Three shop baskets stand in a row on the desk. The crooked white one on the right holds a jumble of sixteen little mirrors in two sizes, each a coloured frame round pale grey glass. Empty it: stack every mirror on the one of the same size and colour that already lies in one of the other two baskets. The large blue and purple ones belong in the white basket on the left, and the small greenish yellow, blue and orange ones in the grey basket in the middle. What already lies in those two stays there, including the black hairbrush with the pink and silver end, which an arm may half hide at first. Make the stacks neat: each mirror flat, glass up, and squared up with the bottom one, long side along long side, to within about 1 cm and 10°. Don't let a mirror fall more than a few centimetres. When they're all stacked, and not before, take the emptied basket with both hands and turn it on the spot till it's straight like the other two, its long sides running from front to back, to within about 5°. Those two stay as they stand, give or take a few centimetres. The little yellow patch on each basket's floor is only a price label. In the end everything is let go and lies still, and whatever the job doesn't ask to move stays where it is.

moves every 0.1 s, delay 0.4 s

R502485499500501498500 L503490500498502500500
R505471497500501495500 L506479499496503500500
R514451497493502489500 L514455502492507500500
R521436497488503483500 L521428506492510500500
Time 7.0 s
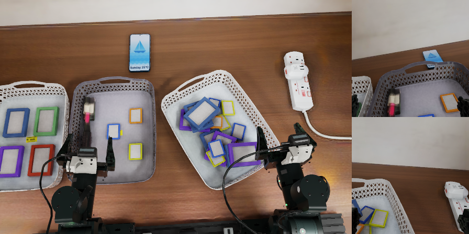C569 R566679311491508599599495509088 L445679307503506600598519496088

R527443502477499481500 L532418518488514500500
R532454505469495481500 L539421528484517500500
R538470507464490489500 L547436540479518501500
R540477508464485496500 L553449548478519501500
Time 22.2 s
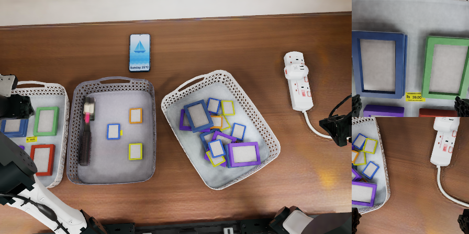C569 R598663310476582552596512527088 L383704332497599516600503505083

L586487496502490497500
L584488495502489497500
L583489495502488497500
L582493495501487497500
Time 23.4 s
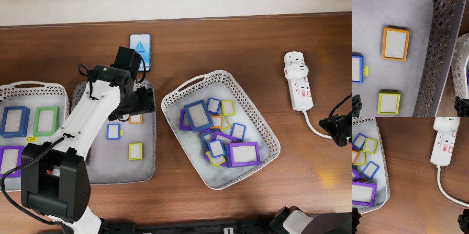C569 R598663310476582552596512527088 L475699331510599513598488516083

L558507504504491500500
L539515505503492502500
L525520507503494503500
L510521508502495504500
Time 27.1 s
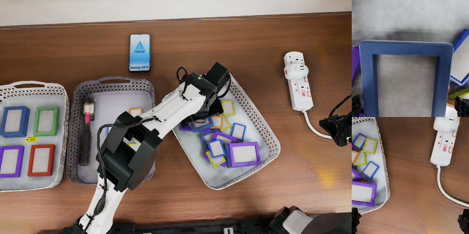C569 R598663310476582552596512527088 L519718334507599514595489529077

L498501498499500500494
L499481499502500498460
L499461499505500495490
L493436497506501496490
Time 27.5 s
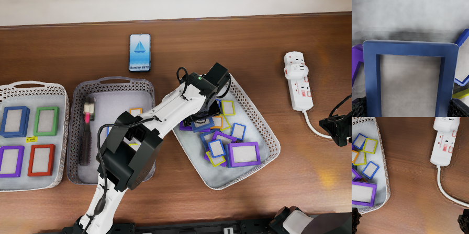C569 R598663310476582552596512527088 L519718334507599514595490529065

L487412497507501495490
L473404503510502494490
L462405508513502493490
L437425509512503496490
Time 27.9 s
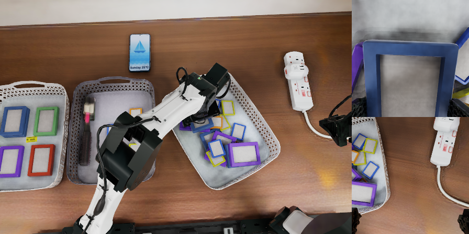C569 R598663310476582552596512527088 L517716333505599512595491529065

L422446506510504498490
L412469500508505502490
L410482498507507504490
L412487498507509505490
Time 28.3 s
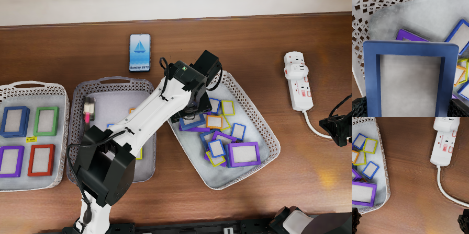C569 R598663310476582552596512527088 L507694330507599515596490527065

L413487499508510505490
L413488499508511505490
L414489499508512505490
L415493499507513506490
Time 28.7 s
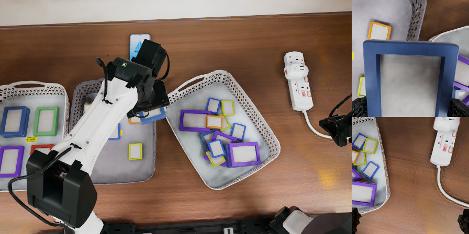C569 R598663310476582552596512527088 L478687330504598520596491527065

L417495499506514506490
L418501498504514505490
L418506499503514504490
L418510500502514503490
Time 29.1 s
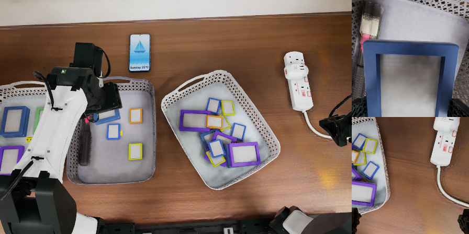C569 R598663310476582552596512527088 L446688331498597523597496524065

L419509502503514503490
L418503508506513504490
L417500511508512504490
L424504511507511504490
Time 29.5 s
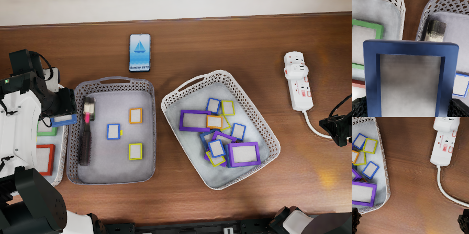C569 R598663310476582552596512527088 L416691329494597524598502518065

L431508510506510503490
L447510510506509502490
L458511512506507502490
L475509512506506500490
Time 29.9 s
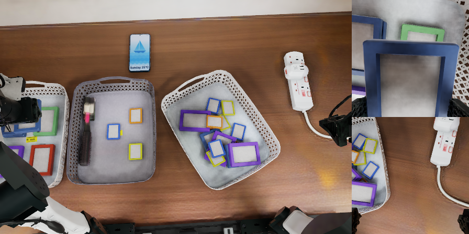C569 R598663310476582552596512527088 L387699327493597522599504512065

L486506513505504499490
L492497512506503500490
L492490513507501501490
L492485512507501501490
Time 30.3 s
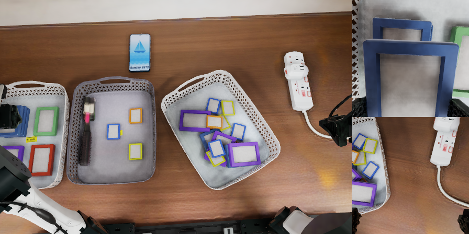C569 R598663310476582552596512527088 L371708327494597521600505506065

L493486510506500501490
L493486510506500501490
L494486510506500501490
L495488508505500500490
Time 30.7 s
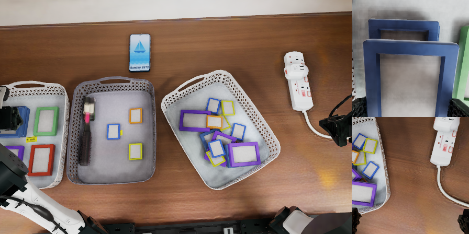C569 R598663310476582552596512527088 L370712328496598521600503504065

L496492505504500500490
L498495502
hold
hold
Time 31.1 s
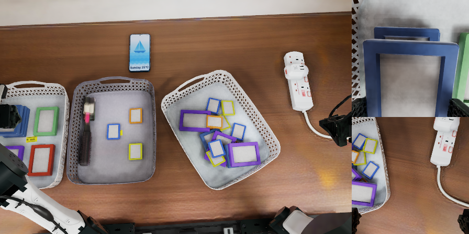C569 R598663310476582552596512527088 L369710329495597524600504503065

hold
hold
L500506501499500500505
L500514503498500499500
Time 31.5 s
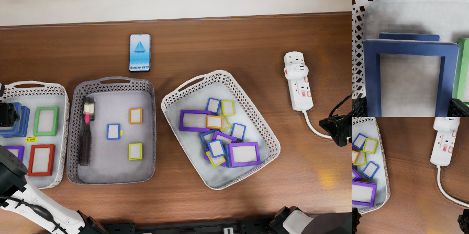C569 R598663310476582552596512527088 L369709330496596526600503504065

L500519503497500498500
L501524503496500497500
L501521503497500497500
L501516503
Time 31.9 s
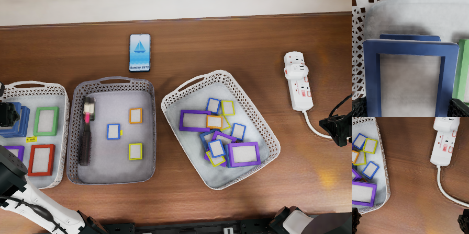C569 R598663310476582552596512527088 L368709331496596527600504503065

L501510503
L502507503
L503507501
L503507501
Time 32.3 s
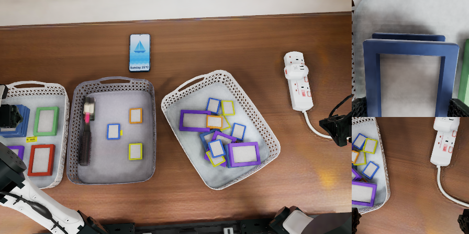C569 R598663310476582552596512527088 L368715331498597524600501503065

L503507501
L503507501
L502506501
L501504500
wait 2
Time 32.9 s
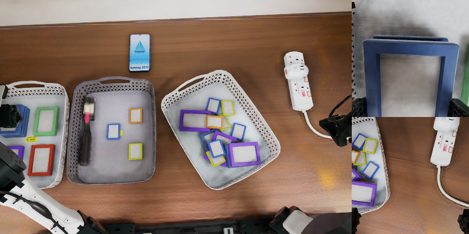C569 R598663310476582552596512527088 L368716331498597524600501503065

L499479501502499503518
L499458502506499506518
L510450500505501505511
L522444498504503505500
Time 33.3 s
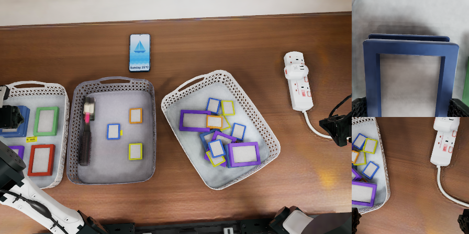C569 R598663310476582552596512527088 L368717331499597523600501503065

L547454496501507503500
L567468491498511501500
L583484484495514500500
L586491481494516502500
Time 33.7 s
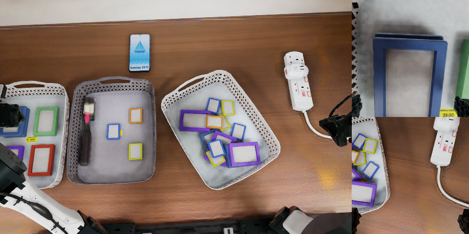C569 R598663310476582552596512527088 L369710331497597525600502504083

L586494479494518503494
L584494479495519504494
L582496477496521504493
L581498476495521504500
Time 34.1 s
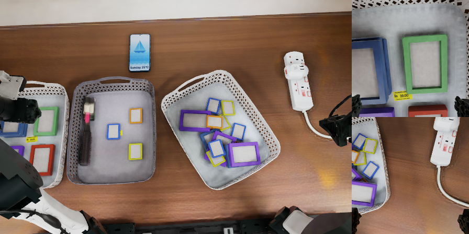C569 R598663310476582552596512527088 L391701330501597525599502490083

L580500475495522504500
L580501475495523504500
L579501474496523504500
L577501474496523504500
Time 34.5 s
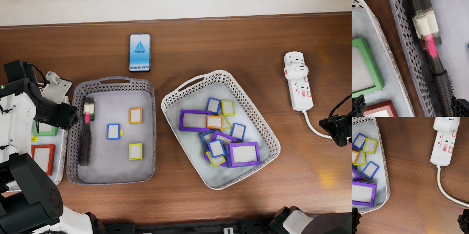C569 R598663310476582552596512527088 L421699327505598521594502465075

L576506474495523503500
L574511474493522504500
L574511476494521503500
L575508480495521503500
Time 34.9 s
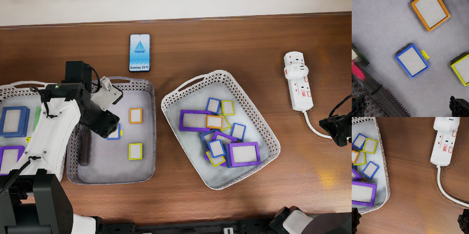C569 R598663310476582552596512527088 L451699323510598515578501438074

L576501485499520502500
L577499487500519501500
L575500486500517500500
L574501486500515499500
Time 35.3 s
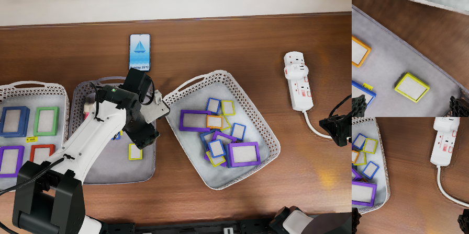C569 R598663310476582552596512527088 L479702315512599505557497418074

L566501487500512498500
L560502488500509498500
L544506490499506499500
L533510491499503500500
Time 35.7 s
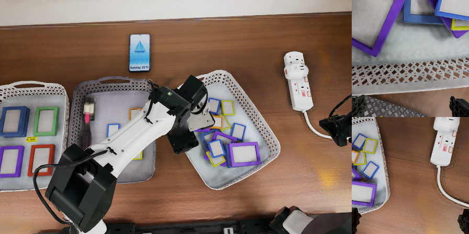C569 R598663310476582552596512527088 L507702311514599502535497406074

L517515493498501502500
L508518496498500503500
L503512498
L502505499
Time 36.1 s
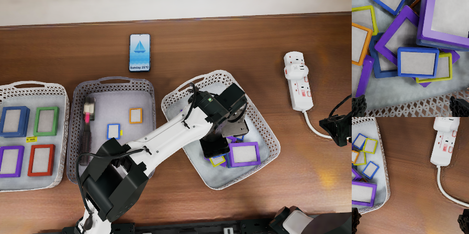C569 R598663310476582552596512527088 L527704308517599501524497403074

L502500499
L502499499
L501499499
L501499499
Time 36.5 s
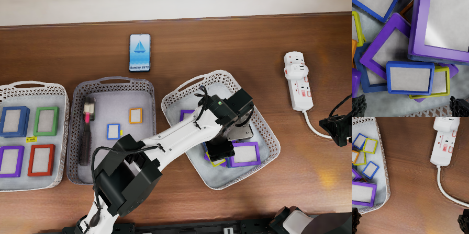C569 R598663310476582552596512527088 L530709307514599499524495403074

hold
hold
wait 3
L500507500499500502500
L499515500498499503500
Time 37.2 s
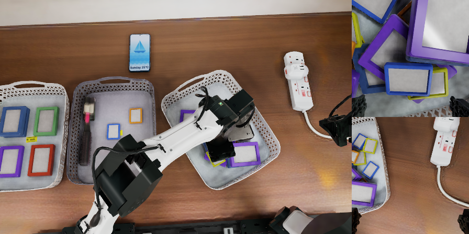C569 R598663310476582552596512527088 L530709307514599499524495403074

L498520500498499504500
L497523499497499504500
L497519498498499504500
L497515498498500503500
L496511498499500503500
L496508498
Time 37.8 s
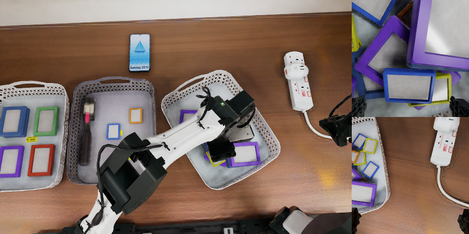C569 R598663310476582552596512527088 L531712307513599497524494403074

L496506498
L496506498
L496506499
L496506499
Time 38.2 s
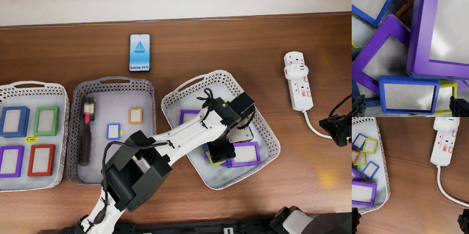C569 R598663310476582552596512527088 L531715307511599496524494403074

L496506499
L496504499
L497503499499500501476
L497502499499500501476
L497502499499500501488
L497502499499500501493
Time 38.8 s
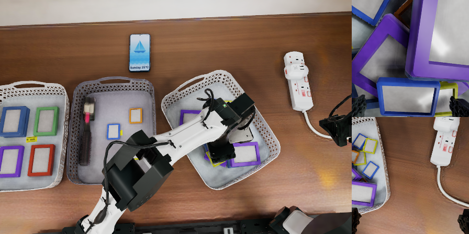C569 R598663310476582552596512527088 L531716307511599496524493403074

L497502499499500501493
L497502499499500501493
L498484500502500498460
L498465501504500495490
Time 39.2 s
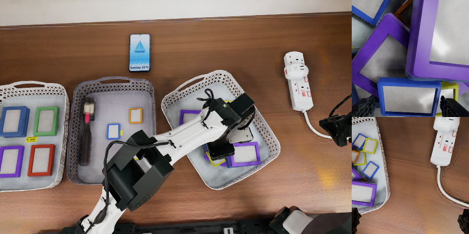C569 R598663310476582552596512527088 L531716307511599496524493403057

L492443503505500494490
L487422505507501493490
L474417513510503492490
L461421522512504492490
L441442526513506495490
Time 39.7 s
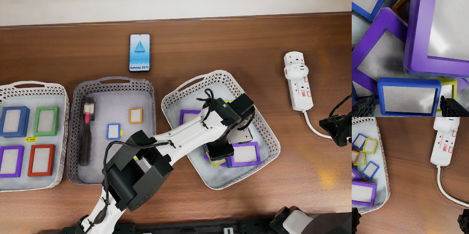C569 R598663310476582552596512527088 L530715306509599494524492403057

L428462525513508498490
L419484521511510502490
L417495521511512504490
L418502520511514505490
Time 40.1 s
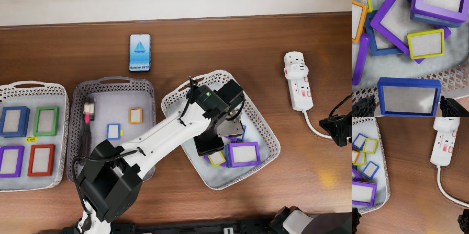C569 R598663310476582552596512527088 L518696307510599497524495403057

L418504520511515505490
L420508518511515505490
L422512517510514506490
L431515514508514506490
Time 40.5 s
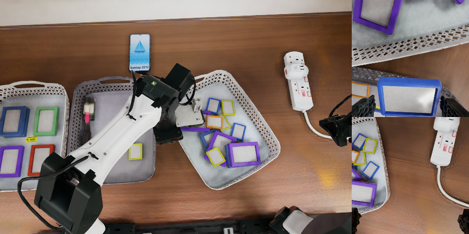C569 R598663310476582552596512527088 L492693314508600504521503402057

L440515512508513505490
L457520507503511504490
L470526502498509503490
L485525501496507502490
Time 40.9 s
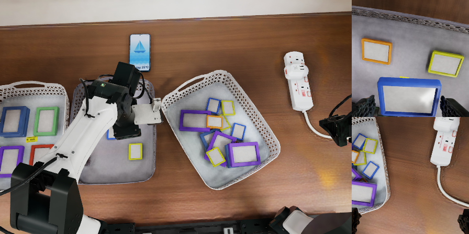C569 R598663310476582552596512527088 L465700321503599511514511402057

L493524499495505501490
L497511500498503500490
L498503502
L498499502
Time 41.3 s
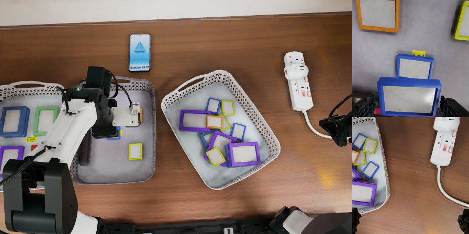C569 R598663310476582552596512527088 L450709323500599512507512401057

L498498502
L498498502
L498498502
L498498501
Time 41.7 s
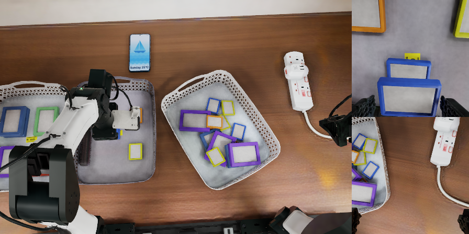C569 R598663310476582552596512527088 L450714323500600508504508400057

hold
hold
L501498501
L501498501
L501498501
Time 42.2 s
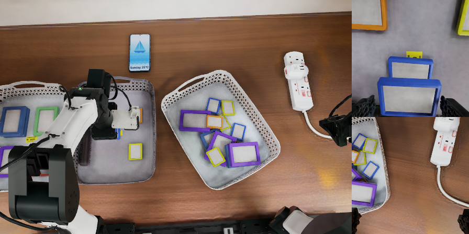C569 R598663310476582552596512527088 L449714323500600508503508400057

L501498500
L501498500
L501498500
L501498501
L501497501
L501498501
L501498501
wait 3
L500507502499500500490
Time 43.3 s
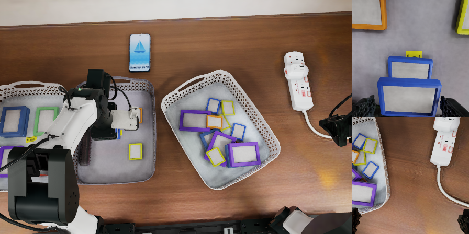C569 R598663310476582552596512527088 L449714323500600509503509400057

L500514503497500500490
L500519502496500500490
L500524500493499501490
L500522499493499501490
L500519499494499501490
L500512501497499501490
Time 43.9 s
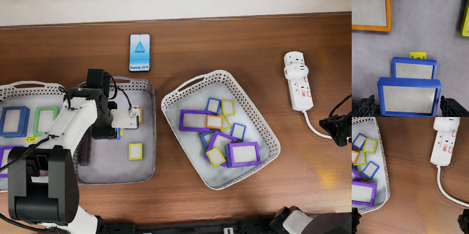C569 R598663310476582552596512527088 L449714324500600510503510401057

L500509502
L500508501
L500508500
L500508500
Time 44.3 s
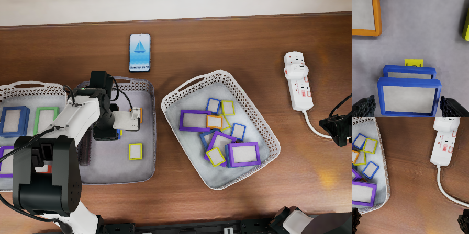C569 R598663310476582552596512527088 L449719324500600506503506400057

L500508500
L500507501
L500503502
L500482505504500500517
L500463507509500500517
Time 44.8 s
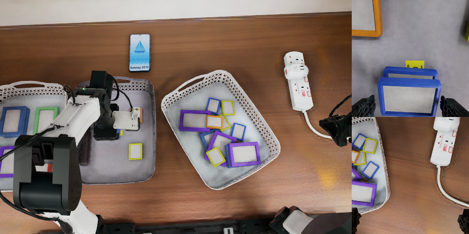C569 R598663310476582552596512527088 L449720324500600505503505400057

L513451503508499498515
L525444500507498497500
L551452493503494494500
L571461485501490492500
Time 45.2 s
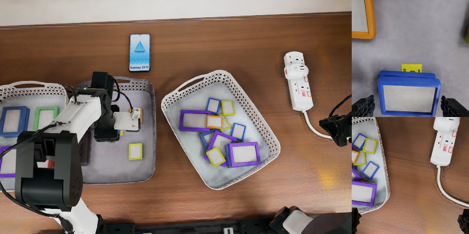C569 R598663310476582552596512527088 L449720323500600503504503400065

L585470480500485488500
L590474477500481486500
L590482474497478486500
L591489472495476486500
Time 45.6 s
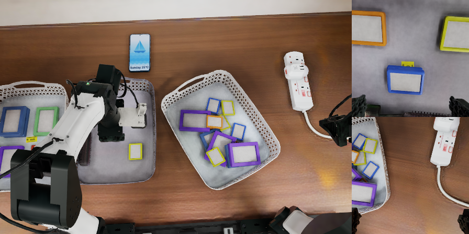C569 R598663310476582552596512527088 L459707321501600505505504400073

L590494471494476486500
L589498472493476486500
L579501475493479488500
L572502478494482489500
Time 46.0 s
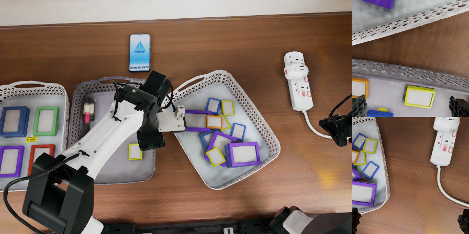C569 R598663310476582552596512527088 L488702313511599504517502401073

L552509484495486492500
L538515488495490496500
L520517494496493499500
L512517497497496501500
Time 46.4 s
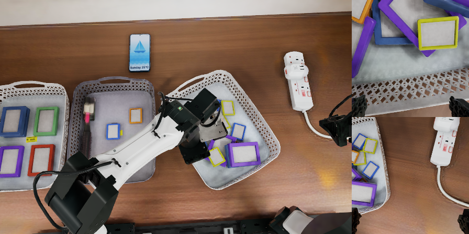C569 R598663310476582552596512527088 L516703305523597504534496406073

L507509498
L505503498
L505499499
L505498499
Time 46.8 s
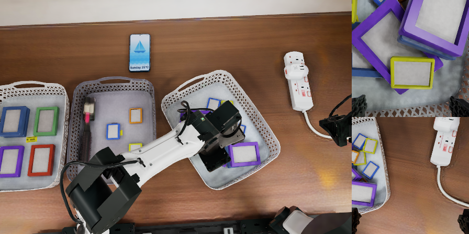C569 R598663310476582552596512527088 L527709301525597502543491410073

L505498499
L505498499
L504498499
L503498500
